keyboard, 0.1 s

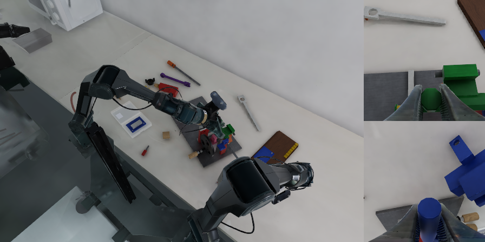R 240 810 347, -38 85 36, -87 -19 -46, 17. L 148 766 545, 62 71 33, 46 1 -89, 18. Camera 907, 0 81 58, 100 0 0

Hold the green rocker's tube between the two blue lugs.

R> x17 L> a1 r2 s1 x18
